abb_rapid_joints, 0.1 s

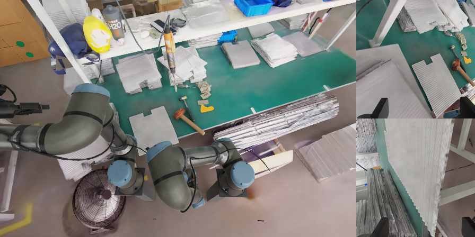R joints 22 -145 -142 68 34 134, 174 211 29, 61 70 -37, -37 -16 -91, 88. L joints 2 -91 -79 -136 62 99, 246 647 422, 50 -51 -70, -12 -84 54, 87. Camera -192 -1 1055, 52 2 -85, 1 -100 -1
T_ROB_R: MoveAbsJ [21.7,-145.0,-141.6,67.8,34.3,134.3], vmax, fine, tool0;
T_ROB_R: g_MoveTo 87.6;
T_ROB_L: MoveAbsJ [2.0,-90.8,-79.4,-136.1,62.4,99.2], vmax, fine, tool0;
T_ROB_L: g_MoveTo 87.1;

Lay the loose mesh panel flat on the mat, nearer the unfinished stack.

T_ROB_R: MoveAbsJ [20.0,-145.4,-139.7,67.8,35.8,132.3], vmax, fine, tool0;
